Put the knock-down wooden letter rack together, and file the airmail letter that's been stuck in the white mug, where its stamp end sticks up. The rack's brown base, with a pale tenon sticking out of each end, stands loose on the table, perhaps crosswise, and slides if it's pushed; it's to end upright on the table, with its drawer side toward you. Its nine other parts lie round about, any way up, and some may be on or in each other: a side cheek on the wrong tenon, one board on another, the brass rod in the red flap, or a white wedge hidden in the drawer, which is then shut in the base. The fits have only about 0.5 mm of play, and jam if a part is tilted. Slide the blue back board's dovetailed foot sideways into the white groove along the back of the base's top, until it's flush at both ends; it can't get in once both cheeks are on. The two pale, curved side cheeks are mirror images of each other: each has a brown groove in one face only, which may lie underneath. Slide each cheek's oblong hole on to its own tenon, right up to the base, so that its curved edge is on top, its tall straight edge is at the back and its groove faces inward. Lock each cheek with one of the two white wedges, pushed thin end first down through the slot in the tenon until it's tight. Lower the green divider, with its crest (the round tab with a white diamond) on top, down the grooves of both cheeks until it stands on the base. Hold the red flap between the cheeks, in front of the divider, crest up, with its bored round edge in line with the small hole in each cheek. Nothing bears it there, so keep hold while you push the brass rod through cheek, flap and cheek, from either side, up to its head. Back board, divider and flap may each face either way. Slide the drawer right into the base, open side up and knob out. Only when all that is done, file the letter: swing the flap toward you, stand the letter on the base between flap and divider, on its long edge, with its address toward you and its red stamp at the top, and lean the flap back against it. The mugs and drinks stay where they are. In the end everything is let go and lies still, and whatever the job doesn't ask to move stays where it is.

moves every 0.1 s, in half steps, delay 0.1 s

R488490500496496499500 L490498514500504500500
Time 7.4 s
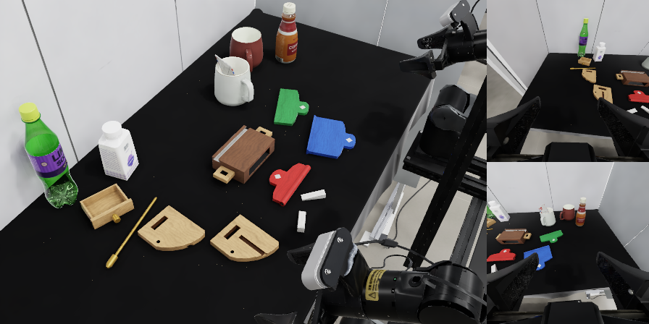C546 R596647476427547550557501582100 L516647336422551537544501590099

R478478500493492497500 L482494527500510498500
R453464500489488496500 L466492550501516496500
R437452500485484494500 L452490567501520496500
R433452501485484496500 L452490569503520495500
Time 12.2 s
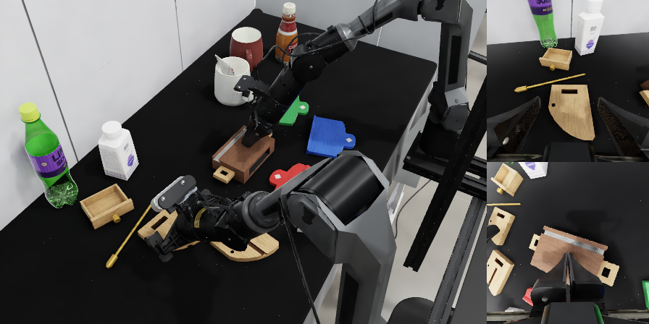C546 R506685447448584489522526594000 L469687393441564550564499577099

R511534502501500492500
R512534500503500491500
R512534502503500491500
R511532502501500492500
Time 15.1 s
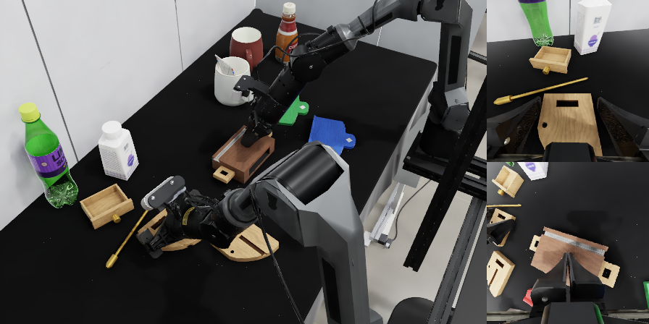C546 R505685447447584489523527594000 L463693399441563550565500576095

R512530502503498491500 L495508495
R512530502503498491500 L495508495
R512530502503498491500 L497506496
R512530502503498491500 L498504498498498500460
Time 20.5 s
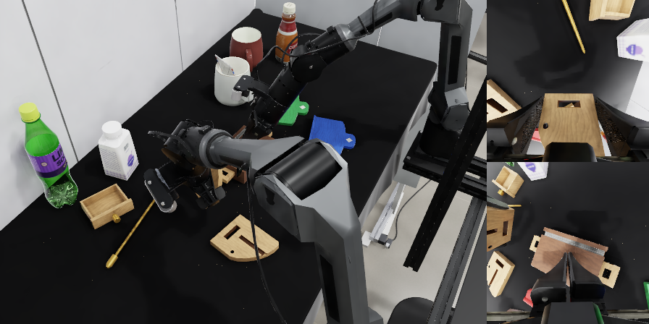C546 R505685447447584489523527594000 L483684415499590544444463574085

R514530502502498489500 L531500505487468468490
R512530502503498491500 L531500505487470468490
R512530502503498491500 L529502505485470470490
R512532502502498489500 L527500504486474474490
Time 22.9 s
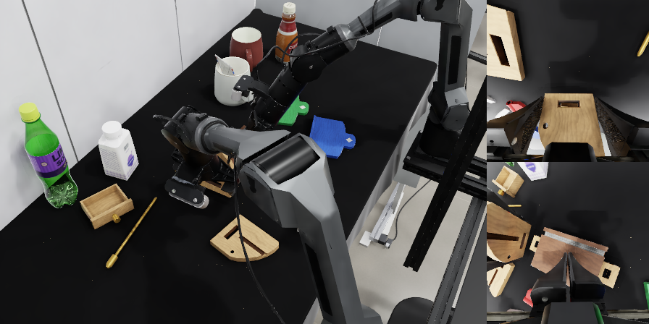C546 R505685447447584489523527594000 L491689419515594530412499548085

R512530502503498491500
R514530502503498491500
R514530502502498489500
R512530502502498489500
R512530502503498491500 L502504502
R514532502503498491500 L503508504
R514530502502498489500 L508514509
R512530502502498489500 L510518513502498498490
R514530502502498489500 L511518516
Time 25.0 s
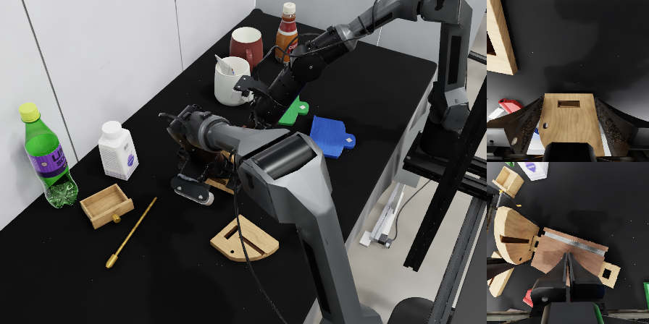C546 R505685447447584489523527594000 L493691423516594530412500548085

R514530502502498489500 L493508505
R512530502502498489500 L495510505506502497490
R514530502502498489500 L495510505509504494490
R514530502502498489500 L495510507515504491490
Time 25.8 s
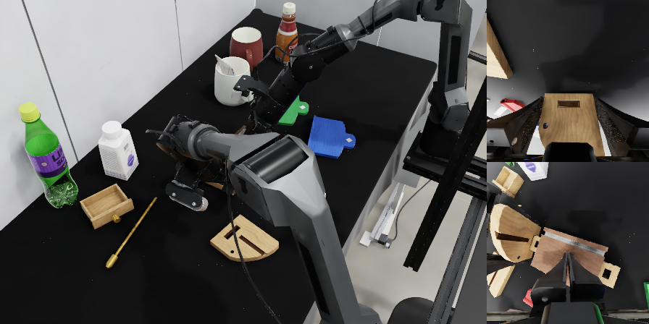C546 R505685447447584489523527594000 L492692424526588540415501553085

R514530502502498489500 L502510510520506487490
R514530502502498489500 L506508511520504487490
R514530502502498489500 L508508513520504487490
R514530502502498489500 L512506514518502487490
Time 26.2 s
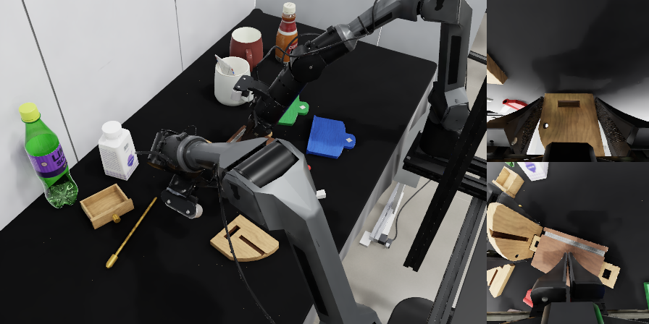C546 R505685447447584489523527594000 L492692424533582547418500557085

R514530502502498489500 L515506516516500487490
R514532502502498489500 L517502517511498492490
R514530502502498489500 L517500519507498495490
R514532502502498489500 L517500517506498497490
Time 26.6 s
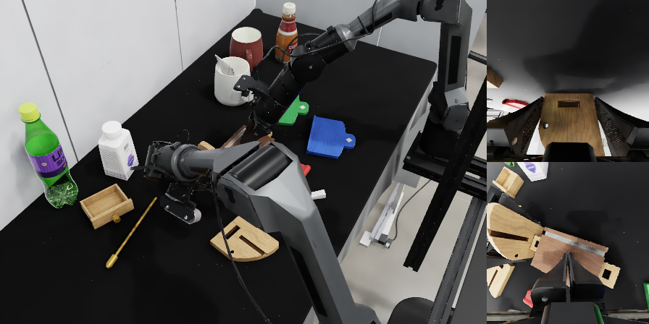C546 R505685447447584489523527594000 L492692424535578552418499557085

R514530502502498489500 L517500517506498497490
R514530502502498489500 L517500517505498495490
R516530501502498489500 L512498512
R516530501502498489500 L509498507
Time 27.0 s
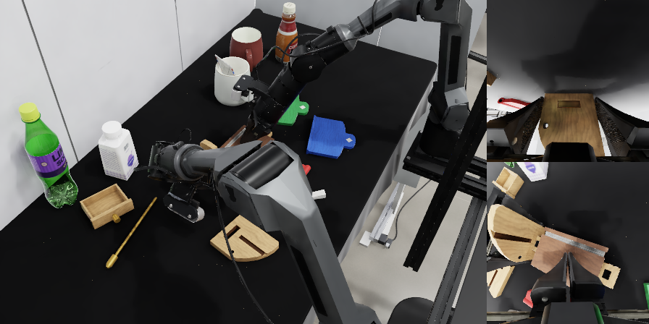C546 R505685447446584489523527594000 L493693426535577553417499556085

R516532501502498489500 L507500503
R516532501502498489500 L505500503
R516530501502498489500
R516532499502498489500
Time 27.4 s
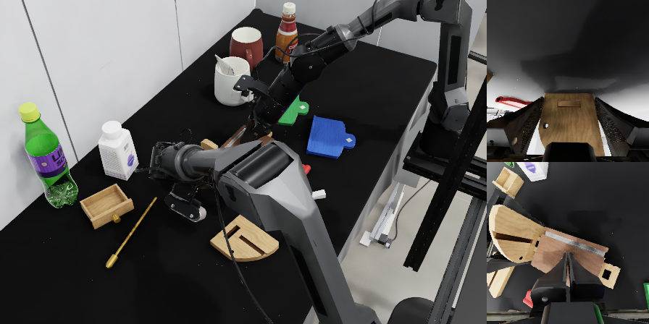C546 R505685447446584489523527594000 L494693427535576554417499555085

R516532501502498489500
R516532501502498489500
R516530499502498489500
R516530499502498489500
R516530501502498489500
R516532501502498489500
R516532501502498489500 L502500502500500500508
R516530499502498489500 L501500504
R516530501502498489500 L506500509
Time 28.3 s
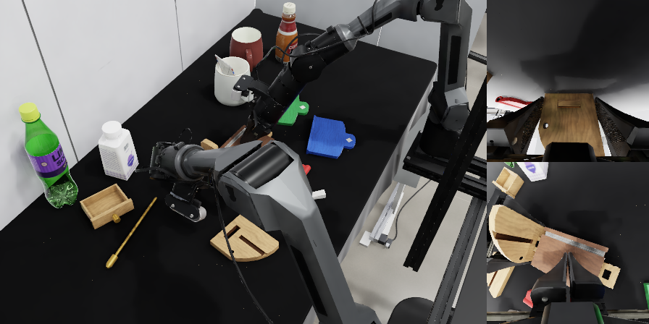C546 R505685447446584489523527594000 L494693427535576554417499555085

R516532501502498489500 L508502513
R516530499502498489500 L511502516500502500500
R516530501502498489500 L511502516
R516532501502498489500 L508502513500502498500
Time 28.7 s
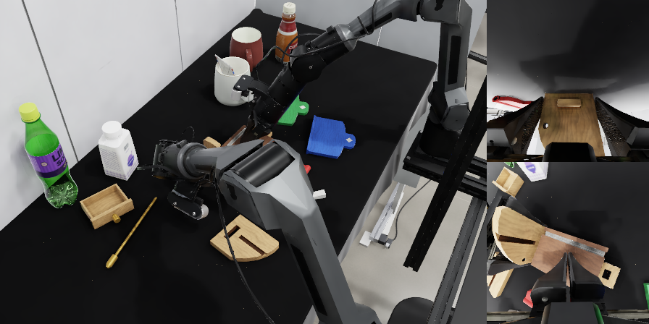C546 R505685447446584489523527594000 L495693429536576555417499556085

R516532499502498489500 L508502511
R516532499502498489500 L508502511498502498500
R516530501502498489500 L506502509
R516530501502498489500 L508502511
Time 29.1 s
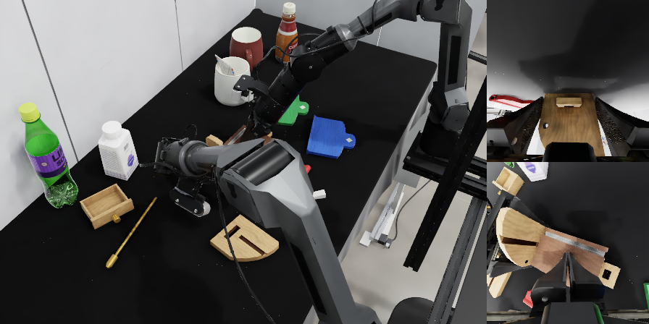C546 R505685447446584489523527594000 L496693430537576554418499557085

R516532499502498489500 L508502511
R516530499502498489500 L508502509
R516530501502498489500 L508502509500502498514
R516532501502498489500 L508502509500502498514
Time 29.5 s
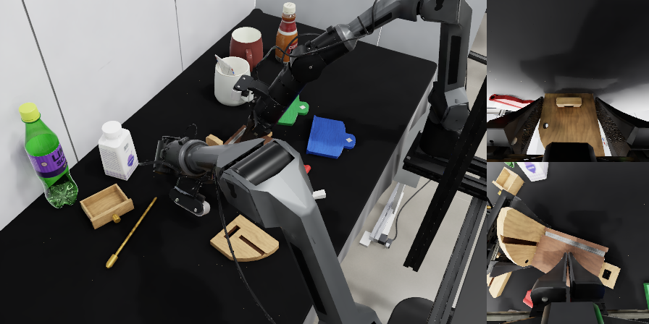C546 R505685447446584489523527594000 L497692431537576554418499557091

R516532501502498489500 L503504506500500500508
R516530499502498489500 L491506493
R516530499502498489500 L487506492
R516530501502498489500 L487506492
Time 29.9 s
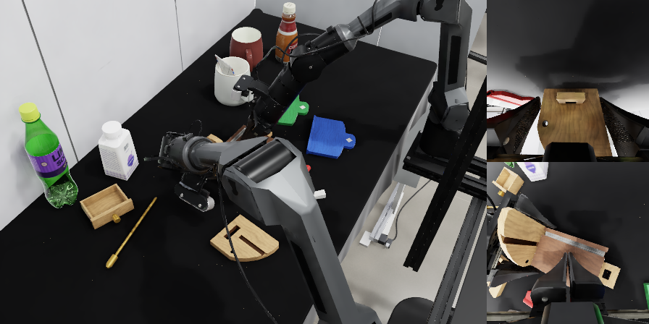C546 R505685447446584489523527594000 L499692433538575554419500558099

R516532501502498489500 L491506493
R516532499502498489500 L493506495
R516530499502498489500 L495506497
R516530501500498490500 L499506496
R516532501502498489500 L501504496
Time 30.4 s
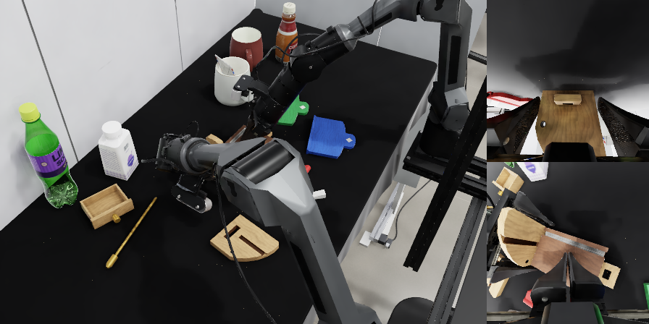C546 R505685447446584489523527594000 L497692432537575554418499557099

R516532499502498489500 L502502498
R516530499502498489500
R516530501500498490500
R516530501500498490500
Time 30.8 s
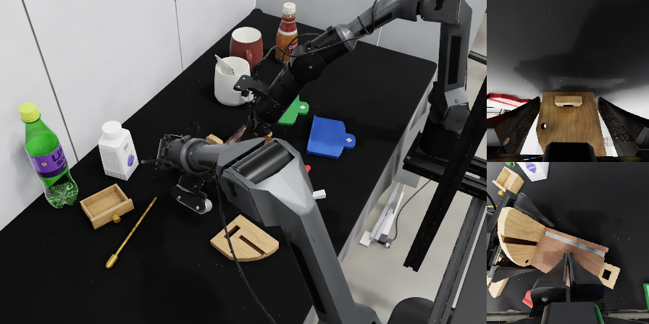C546 R505685447446584489522527594000 L497693432537576554418499557099

R516532499500498490500
R516532499502498489500
R516532499502498489500
R516530501502500489500
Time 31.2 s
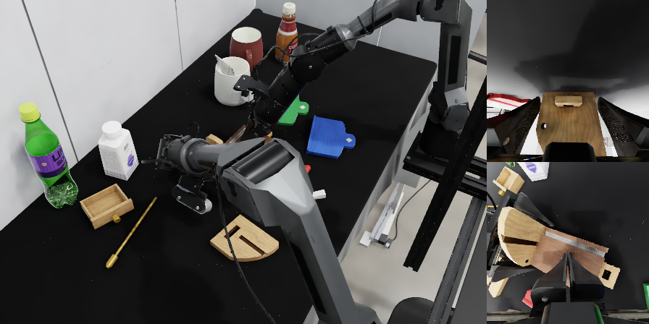C546 R505685447446584489522527594000 L497693432537576554418499557099

R516530499500500490500 L495494495
R516532501500500490500 L488488490500498500500
R516532501502498489500 L480472479
R516530499502498489500 L477456473500500502500
R516530499502498489500 L476444465501502506500
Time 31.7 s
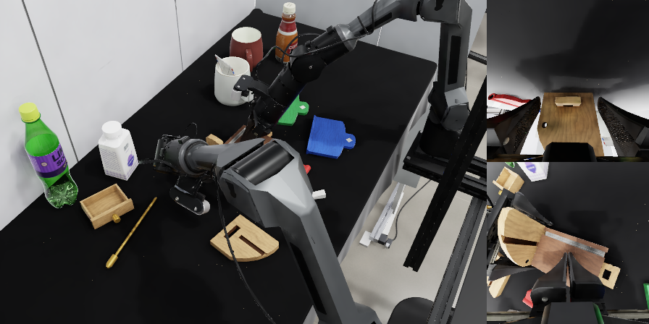C546 R505685447446584489522527594000 L496692430537576554418500557099

R516532501502498489500 L478442463499504508500
R516532501502498489500 L483454468496504515500
R516530499502498489500 L489468471495506517500
R516530501502498489500 L490482477494508523500
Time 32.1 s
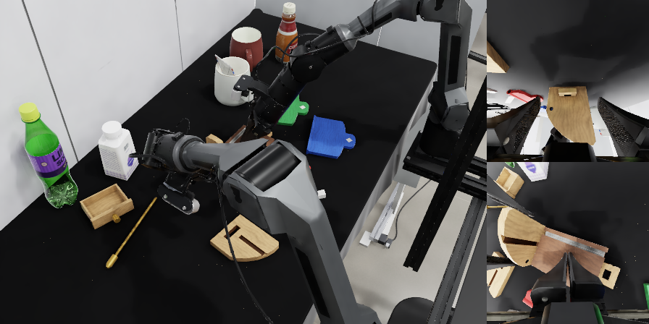C546 R505685447446584489522527594000 L491684424532579552419495559099

R516530501500498490500 L490492477492510528500
R516532499502498489500 L484500476492512536500
R516532499502498489500 L478504475491514542500
R516530499502500489500 L471504474491516546500
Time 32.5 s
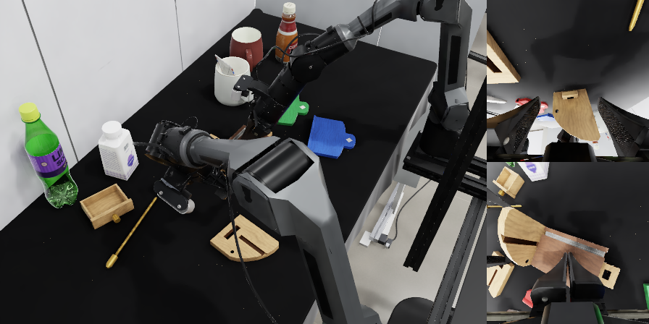C546 R505685447446584489522527594000 L490684420524586546424488564099

R516530501500500490500 L469504473491516546500
R516532501500498490500 L465502473494518548460
R516532501502498489500 L464500476494518548460
R516530499502498489500 L462496478494520548460
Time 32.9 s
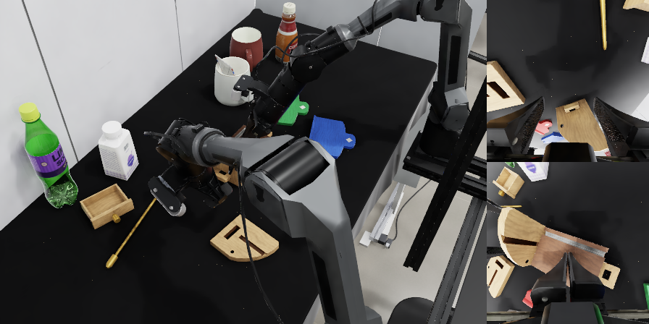C546 R505685447446584489522527594000 L485687414505592538437473573065

R516530499502498489500 L464492478496520547467
R516530501502498489500 L464488480496522547480
R516532501502498489500 L467488481498524547493
R516532501500498490500 L467484483497526545500
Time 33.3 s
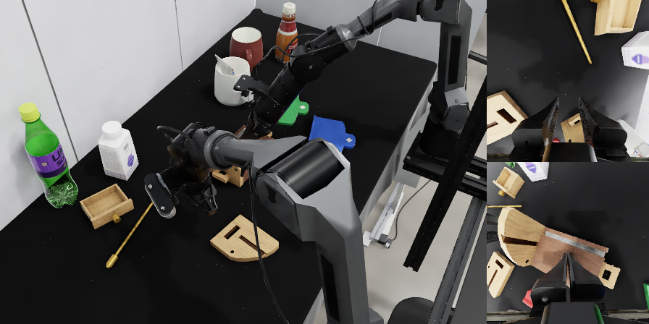C546 R505685447446584489522527594000 L479687409487593535453463580032

R516530499500500490500 L469482485497528545500
R516532499502498489500 L474478488499528545500
R516532499502500489500 L476476490499530545500
R516530501500500490500 L481474493499532543500
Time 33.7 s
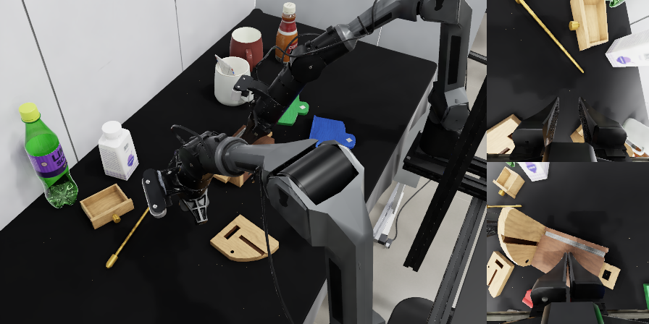C546 R505685447446584489522527594000 L475686406471589536475457587032

R516530501500498490500 L483474497499532543500
R516532501502498489500 L489474498499534541500
R516532499502498489500 L494472499501536540500
R516532499502498489500 L500472502500536538500
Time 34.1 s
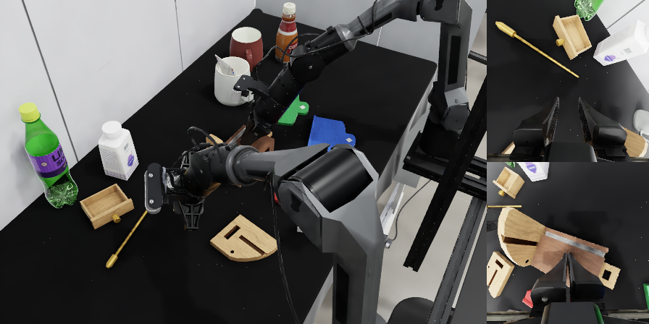C546 R505685447446584489522527594000 L473684404461584539496456590032

R516530501502500489500 L505472503502538536500
R516532501502498489500 L509474505501536532500
R516532501500498490500 L511474504501534530500
R516530501502498489500 L509478503502528526500
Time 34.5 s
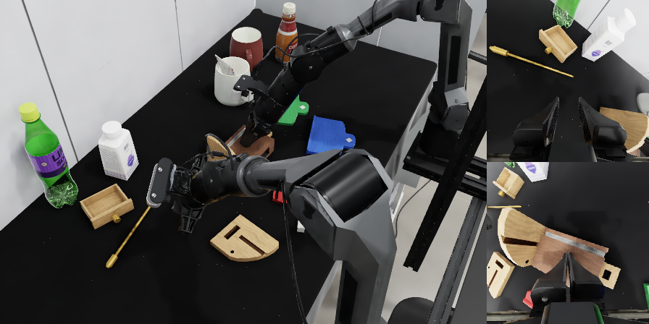C546 R505685447446584489522527594000 L474682403456576547524460588032

R516532499502498489500 L503480506503518518500
R516532499500500490500 L501484506504510510500
R516530501500500490500 L499486504503504506500
R516530501502498489500 L496486503
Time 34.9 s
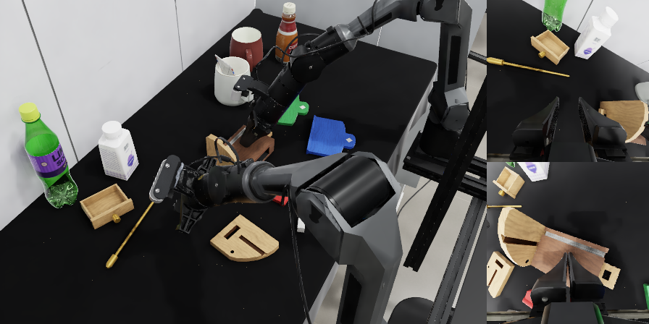C546 R505685447446584489522527594000 L475681403455574550533462586032

R516532501500500490500 L496488503
R516532501500500490500 L499488504
R516532499500500488500 L499490504
R516530499502498489500 L498494502
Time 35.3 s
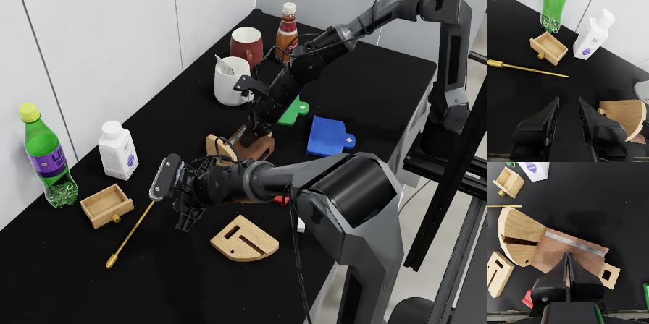C546 R505685447446584489522527594000 L475680403454573551534462586032

R516530499502500489500
R516532501500500490500
R516532501500500490500
R516530501502498489500
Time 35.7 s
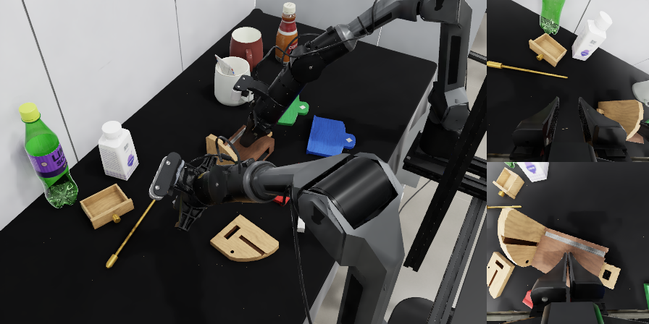C546 R505685447446584489522527594000 L475679404454573551535461585032

R516530499502498489500
R516532499502498489500 L510496498499512508500
R516532501500498488500 L520494497499524516500
R516532501500498490500 L530494495498536523500
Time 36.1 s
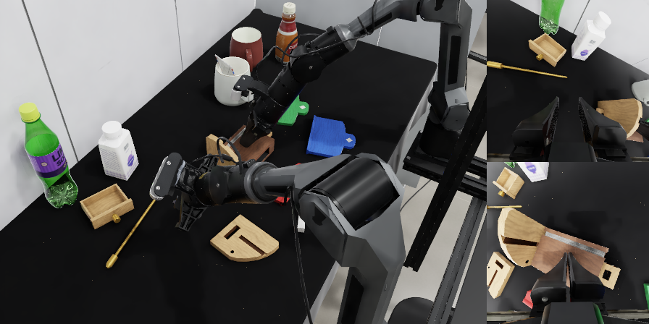C546 R505685447446584489522527594000 L476679403454572553537461584032

R516532499502498489500 L536494496496540527500
R518530499502498489500 L544496497496544525500
R516530499500500488500 L550496498496544525500
R516532501500500490500 L556500495498544523500
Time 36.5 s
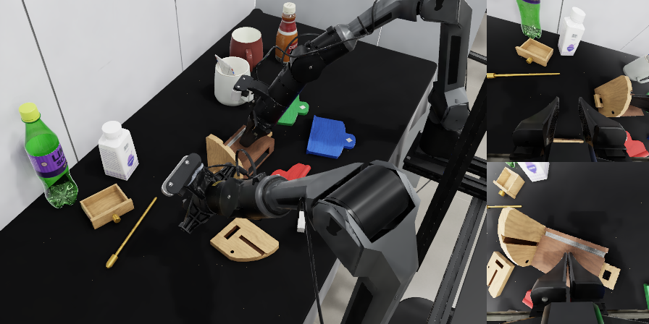C546 R505685447446584489522527594000 L483678402459566563563471572032

R516532501502498489500 L560502494497544521500
R516530501502498489500 L565504491497546519500
R516530501500500488500 L569506489495546519500
R516532501500500488500 L575508486497546517500
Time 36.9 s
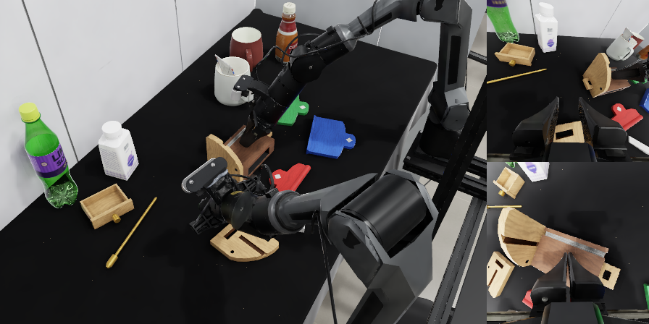C546 R505685447446584489522527594000 L493678401469563571582479554032

R516532499500500490500 L576512483497544517500
R518532499502498489500 L580514481496546515500
R518530499502498489500 L583516476496546515500
R516532501500500488500 L585518472496546515500
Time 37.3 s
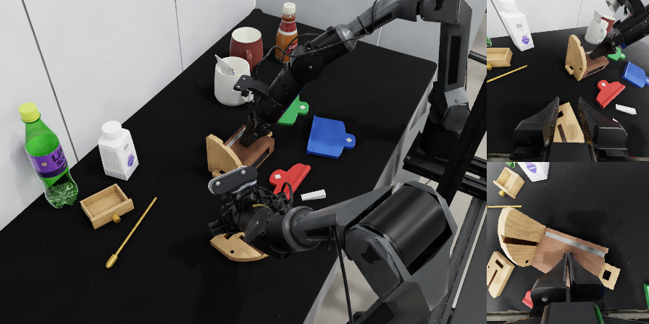C546 R505685447446584489522527594000 L506680398483562577594486532032

R516532501500500488500 L584518470496546513500
R516530501502498489500 L560514480497532509500
R518532499502498489500 L557514478497532509500
R518532499500500488500 L555514477497530509500
